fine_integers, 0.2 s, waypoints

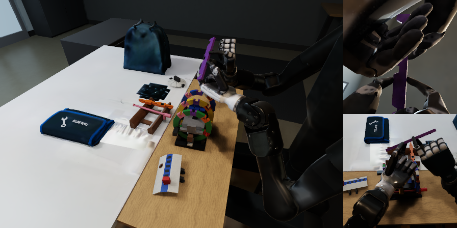R 427 -9 311, 76 52 40, -63 42 65, 20, tips 9 93 176, 9 134 187, -6 89 119, -24 94 123, -44 99 121. L 428 22 295, 45 -36 82, 76 -33 -56, 19, tips -13 103 175, -12 147 178, 3 103 116, 23 104 115, 41 111 118. Camera 312 608 570, 28 -72 -63, -93 -36 0
42673,-939,31092,1229,12420,12254,1971,915,9266,17580,939,13369,18747,-582,8915,11871,-2410,9408,12342,-4385,9858,12142,42755,2229,29497,-2444,6885,-19493,1916,-1334,10335,17518,-1218,14721,17821,340,10345,11618,2256,10382,11527,4063,11145,11776

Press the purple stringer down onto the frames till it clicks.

42671,-940,31092,1228,12420,12254,0,915,9265,17580,939,13371,18748,-581,8916,11867,-2408,9410,12327,-4384,9858,12139,42755,2239,29511,-2442,6889,-19477,4142,-1337,10322,17520,-1219,14778,17837,340,10345,11617,2256,10382,11526,4063,11145,11775
